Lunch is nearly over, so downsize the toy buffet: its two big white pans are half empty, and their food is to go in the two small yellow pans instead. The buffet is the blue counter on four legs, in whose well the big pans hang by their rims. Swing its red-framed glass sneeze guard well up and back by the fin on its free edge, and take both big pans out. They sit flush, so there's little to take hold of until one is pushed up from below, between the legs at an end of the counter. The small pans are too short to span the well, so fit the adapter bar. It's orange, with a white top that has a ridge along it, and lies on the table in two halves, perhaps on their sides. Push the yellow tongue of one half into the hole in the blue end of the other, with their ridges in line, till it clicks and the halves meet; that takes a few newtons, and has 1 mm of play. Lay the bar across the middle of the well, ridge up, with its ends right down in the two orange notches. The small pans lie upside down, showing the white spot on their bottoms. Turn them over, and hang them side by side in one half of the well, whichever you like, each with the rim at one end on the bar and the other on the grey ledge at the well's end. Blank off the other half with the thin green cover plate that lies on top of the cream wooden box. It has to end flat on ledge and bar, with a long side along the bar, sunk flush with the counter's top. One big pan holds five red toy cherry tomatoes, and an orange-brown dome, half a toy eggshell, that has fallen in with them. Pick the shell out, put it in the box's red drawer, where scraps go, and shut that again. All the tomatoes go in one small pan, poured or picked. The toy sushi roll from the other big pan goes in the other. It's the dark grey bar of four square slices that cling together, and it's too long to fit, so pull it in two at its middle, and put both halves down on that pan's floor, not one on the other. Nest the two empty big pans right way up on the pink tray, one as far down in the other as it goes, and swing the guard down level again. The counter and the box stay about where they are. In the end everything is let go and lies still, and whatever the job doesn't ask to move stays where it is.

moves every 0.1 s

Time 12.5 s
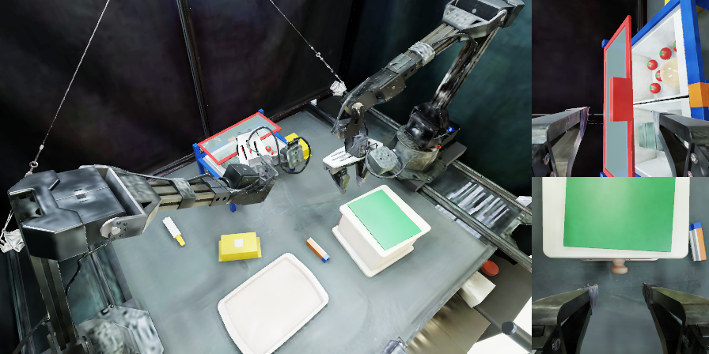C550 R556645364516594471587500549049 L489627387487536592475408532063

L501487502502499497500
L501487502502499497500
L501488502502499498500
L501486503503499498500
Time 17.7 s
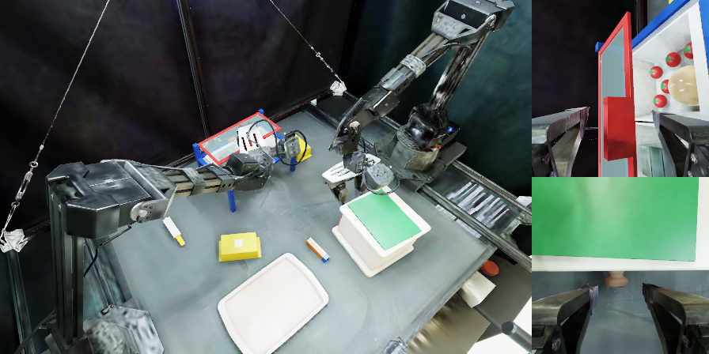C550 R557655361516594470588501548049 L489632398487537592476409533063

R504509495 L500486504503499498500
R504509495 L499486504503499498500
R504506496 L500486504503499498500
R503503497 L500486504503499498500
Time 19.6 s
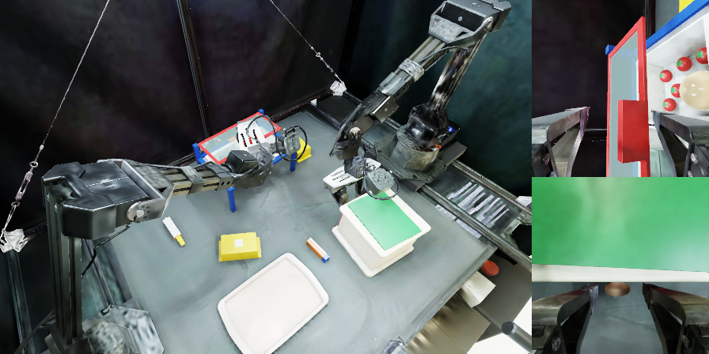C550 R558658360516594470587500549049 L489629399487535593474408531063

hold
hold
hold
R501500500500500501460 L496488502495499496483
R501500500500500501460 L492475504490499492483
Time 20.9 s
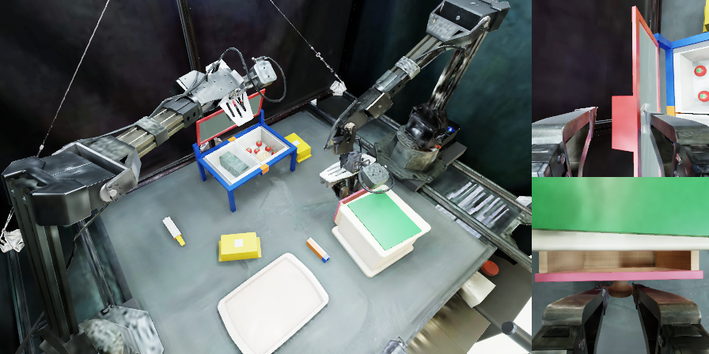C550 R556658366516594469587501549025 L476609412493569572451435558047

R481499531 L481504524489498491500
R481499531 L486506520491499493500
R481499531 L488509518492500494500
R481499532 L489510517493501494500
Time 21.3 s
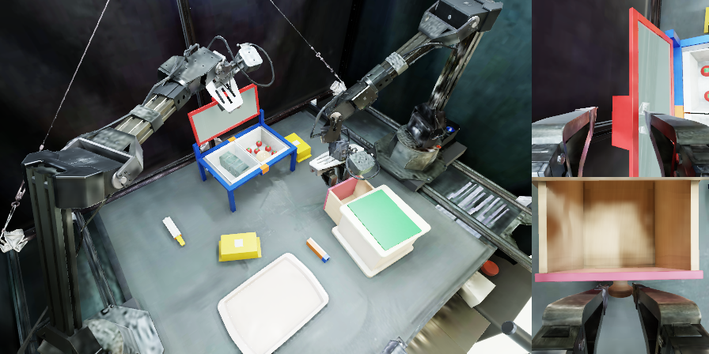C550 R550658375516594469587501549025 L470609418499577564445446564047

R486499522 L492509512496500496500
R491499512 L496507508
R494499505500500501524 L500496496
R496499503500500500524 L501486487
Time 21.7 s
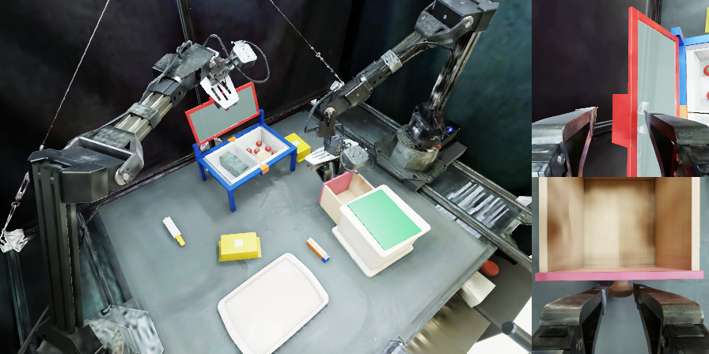C550 R548658379516594470587501549036 L468609419500579562443449565047

R496499503500501500520 L502474480
R496499503 L503468476
R493487507 L504479483
R492477510 L506492490
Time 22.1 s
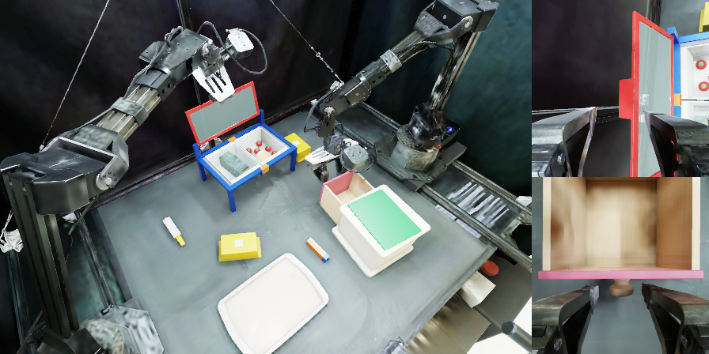C550 R548657379518594470587500550048 L467600413500578562443449564047

R490472511 L505500496
R491480508 L505502498
R492483508 L506501498
R493484508 L506501498
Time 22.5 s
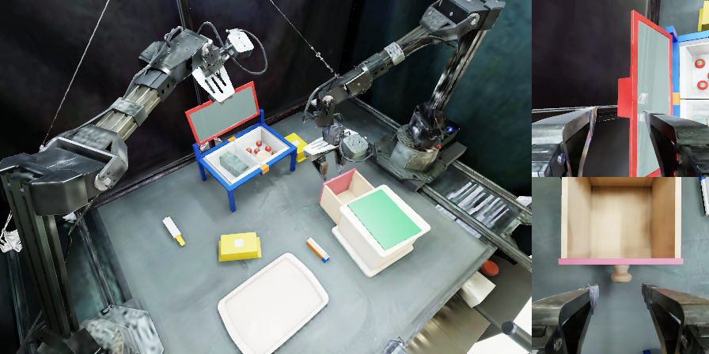C550 R547651381518594470587500550048 L467600413499579562443449564047

R492483508 L506501498
R493485507 L506501499
R493486506 L506501499
R493487506 L505501499
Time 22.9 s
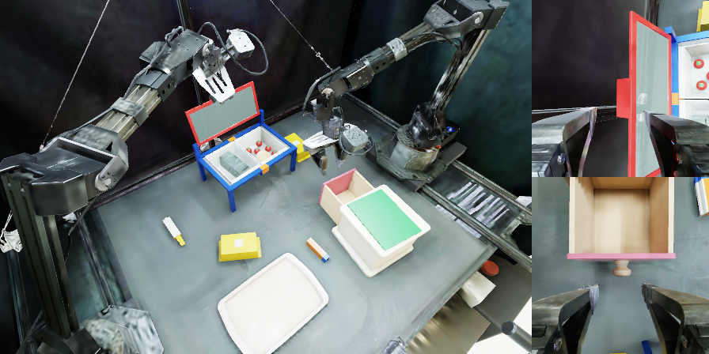C550 R546647383518594470587500550048 L468600413500579562443449564047

R493488506 L504501499
R493487506 L503501499
R494490506 L503501499
R494492505 L503500500
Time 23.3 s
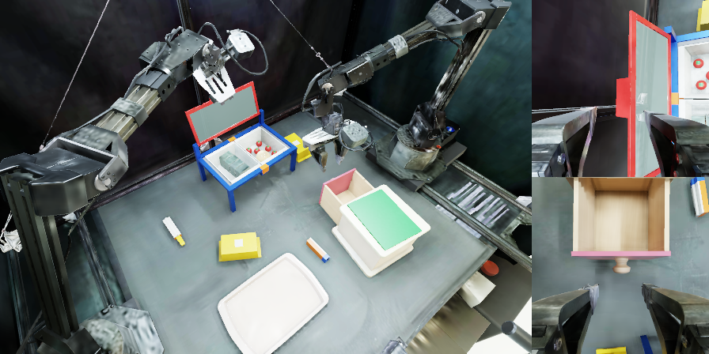C550 R546645383518594470587500550048 L467601413499579562443449564047

R494495504 L503500500
R495495503 L503500500
R495496503 L503500500
R495496503 L503500500
R495496503 L503501500
R495496504 L503500500
R495496503 L503501500
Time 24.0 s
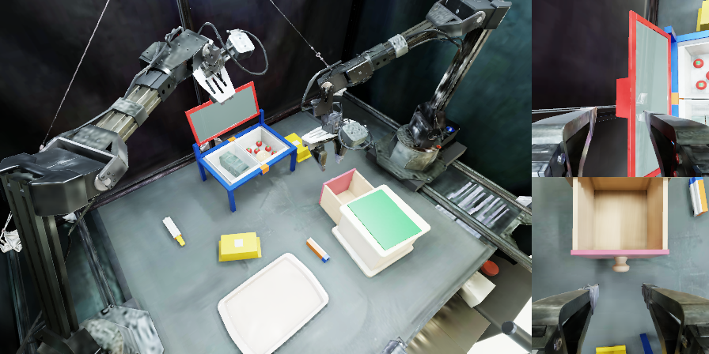C550 R545644384517594470587500550048 L467601413499579562443449564047

R496496503 L504501500
R497497503 L503500500
R497497503 L503500500
R496497503 L504501500
R496497502 L503500500
R496497502 L503501500
R497497502 L503500499
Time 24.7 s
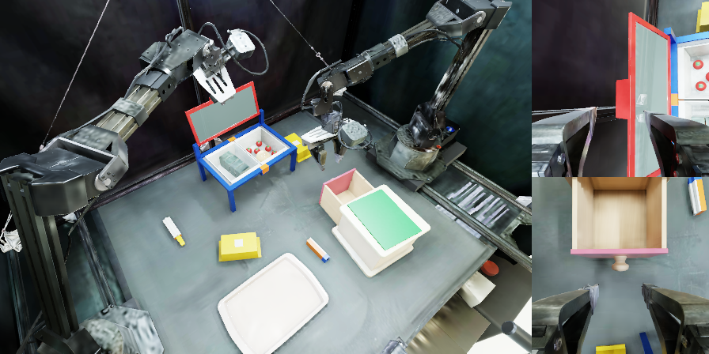C550 R545644384517594470587500549048 L468601413500578562443449565047

R497497502 L502501499
R497497502
R497498502
R497497502
R497498502
R497498502
R498498502
R498498502
R498498502
R498499502
R485491507502498504505 L498503494499504504479
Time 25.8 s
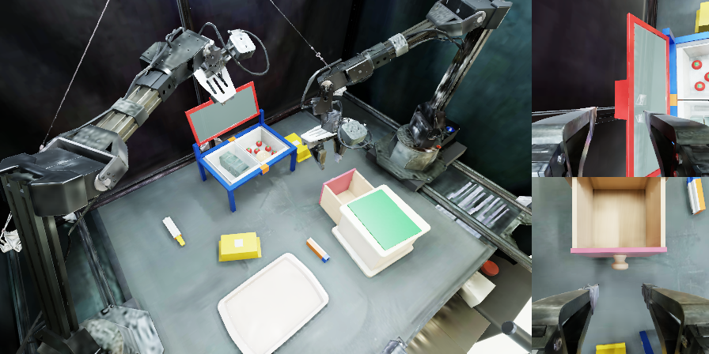C550 R544643384516594470587501549049 L468601412500579562444449565043

R474484512504496506505 L496506488499508508479
R468481514505495507500 L496505485499510509488
R465485516505494507500 L497505484500511509500
R463488517505494508500 L496507484499511510500
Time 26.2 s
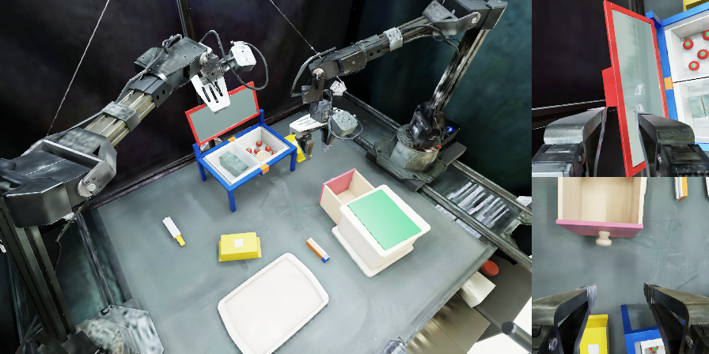C550 R534637388509597476584506554052 L467602407499579561459444572027

R463489517505494508500 L495507484499511510500
R462494518505495507500 L495508484499511510500
R461497518505494507500 L496508484500511510500
R461499518505495507500 L496509484499510510500
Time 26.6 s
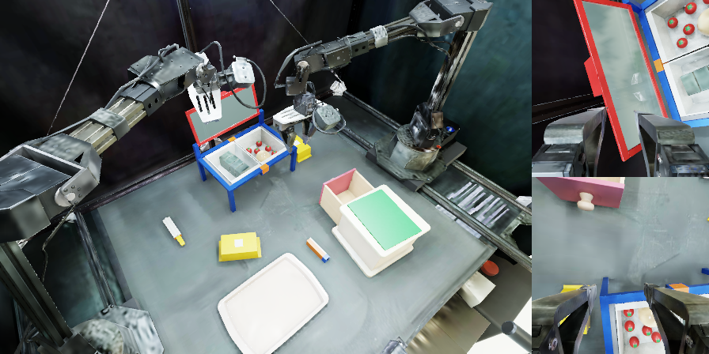C550 R521635394502598482579509560052 L465604401498580561476441577027

R460499518505495508500 L496508484499510510500
R459499518506494508500 L496509484499511510500
R460500518506494508500 L496510484499511510500
R462508516505495507500 L495510483499511511500
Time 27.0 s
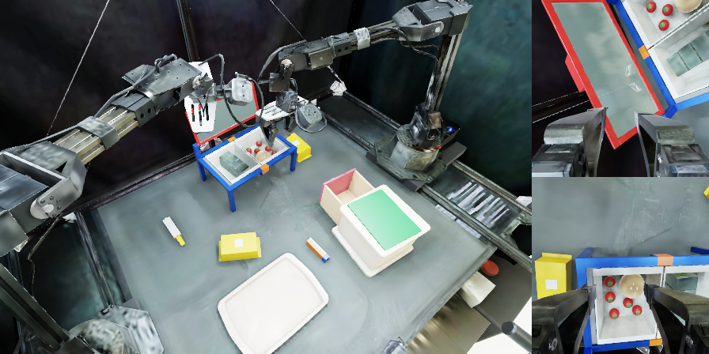C550 R507635399495599488574512566052 L463606395496580560494439579027

R463517515504495507500 L495511481498513512500
R473516511503497505500 L496510485498510510500
R485508507502498504500 L495511483498511511500
R493501503 L494513480498513513500
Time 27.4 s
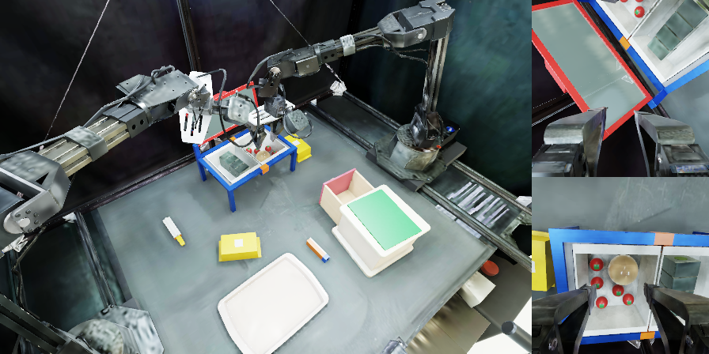C550 R500640402491599490571514569052 L461608389494580560514441580027

R496499502 L494514477498515515500
R498499502 L493514477498516515500
R498499502 L492515476498516515500
R498499502 L492515476498516515500
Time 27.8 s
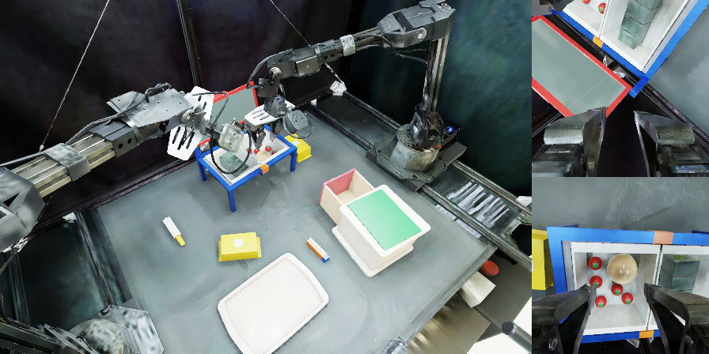C550 R499640402490599490571514569052 L458611381492579561540447575027

R498499502 L494515478498515515500
R498499502 L495515481498513513500
R498499502 L496514485498510511500
R498499502 L497512491498506507500
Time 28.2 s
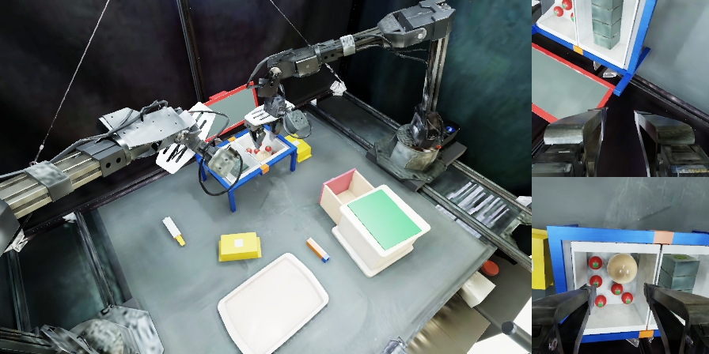C550 R499640402490599490571514569052 L457613374490578562557454568027

R498499502 L497511493497505506500
R498499502 L498510493498505506500
L498510492498505506500
R499499502 L498511492498505506500
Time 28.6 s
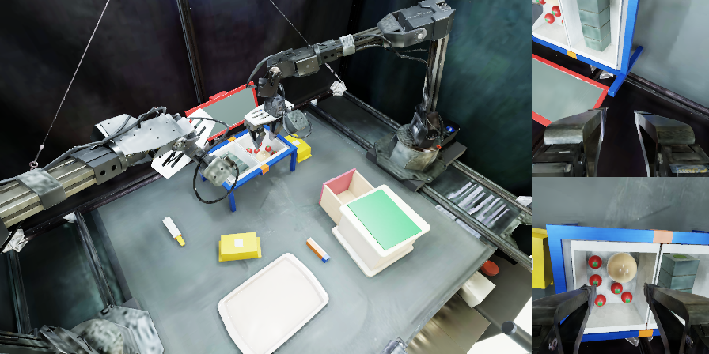C550 R499640402490599491570514570052 L456614371489578562564458564027

L498511493498505506500
L498512493497505506500
L499511495497504505500
L499510498498502503500
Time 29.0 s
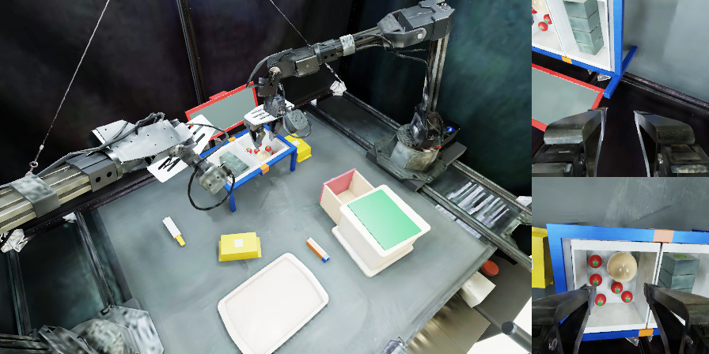C550 R499640402490599491570514570052 L455615369489578562569461561027

L500508499
L500509500498500502500
L500508500
L500509500498500502500
L500509500498500502500
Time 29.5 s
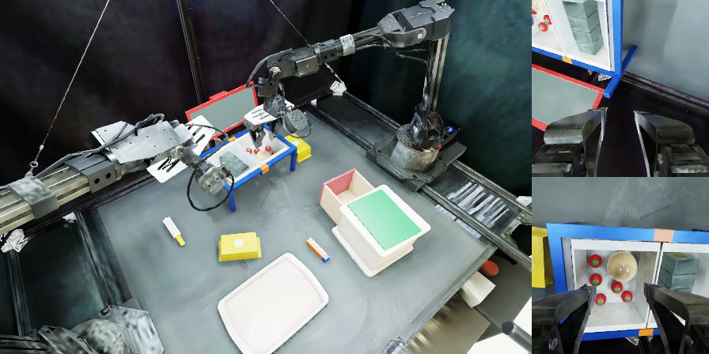C550 R499640402489599491570514570052 L455615369489577563570461560027

L500509500497500502500
L500509501497500502500
L501508501
L501509501
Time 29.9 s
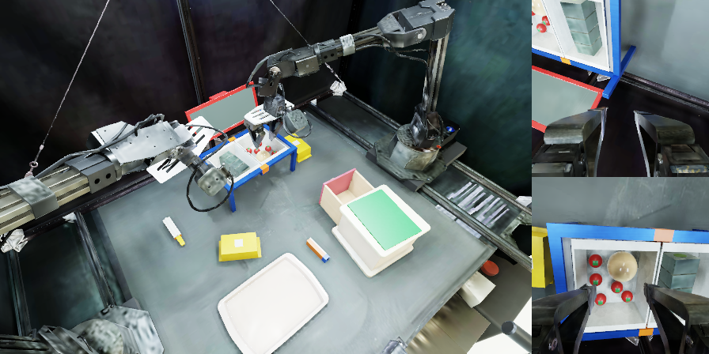C550 R499640403489599491570514570052 L455615369489578562570462560027

L501508501
L500508501
L501508502
L501508502
L501508502
L501508502
L501508502
L501508502
L501508502
L501508501
L501508502
L501508502
L500508501
L500508501
L501508502
R499508499 L501508502
R498517498 L501508502
R498522497 L501508501
R501523497 L500508501
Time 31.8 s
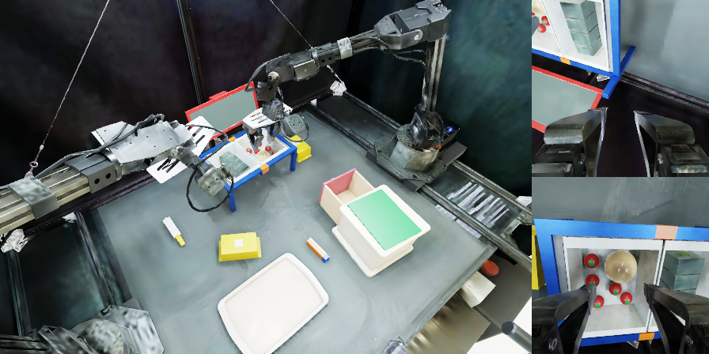C550 R497644403488599491571515569052 L455615369489578562570462560027

R502520496 L501508502
R502514496 L501508502
R502513496 L500508501
R502513496 L501508502
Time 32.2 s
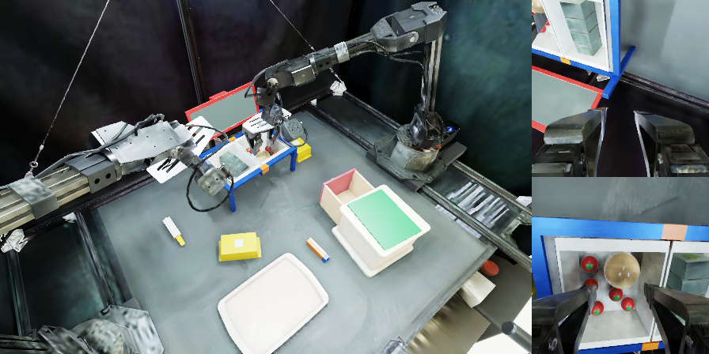C550 R497647403488599491571515569052 L455615369489578562570462560027

R503513495 L501508502
R503514495 L501508502
R503513495 L501508502
R503512495 L501508502
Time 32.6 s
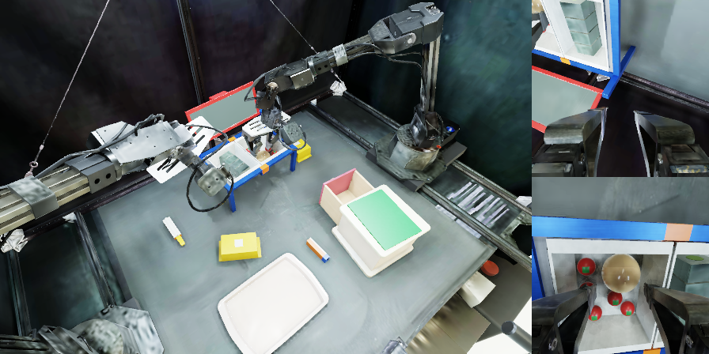C550 R497650403488599491571515569052 L455615369489578562570462560027

R504511496 L501508502
R503507496 L500508501
R503505496 L501508502
R503504496 L501508502
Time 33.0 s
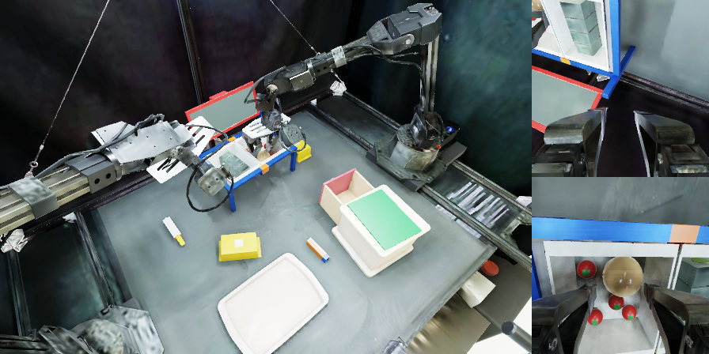C550 R497651403488599491571515569052 L455615369489578562570462560027

R503504496 L501508502
R503504496 L500508501
R503504496 L500508501
R503504496 L502507502
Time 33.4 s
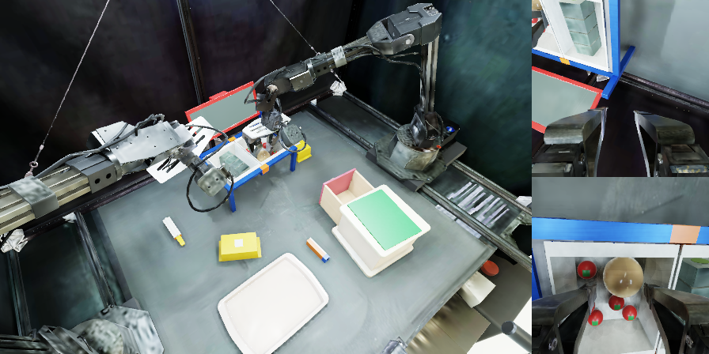C550 R497651403488599491571515569052 L455615369489578562570462561027

R502504496 L501508502
R502503497 L501507502
R501501498 L501506501
L501506501
L501506501
L501506502
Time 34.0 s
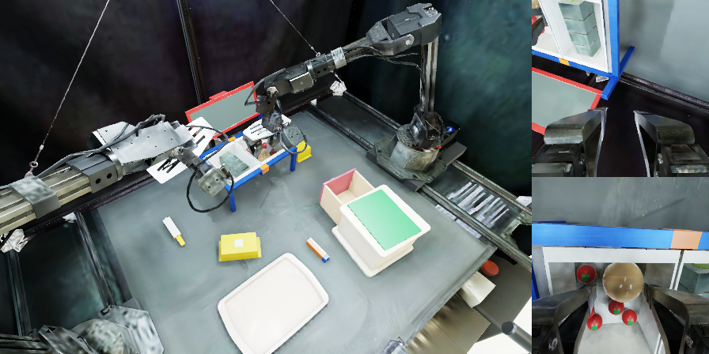C550 R497652402489599491571514569052 L455616369488578561570463561027

L501506502
L501504501
L501504501
L501504502
L501503502
L501503502
L501503502
L501503502
L501503502
L501503502
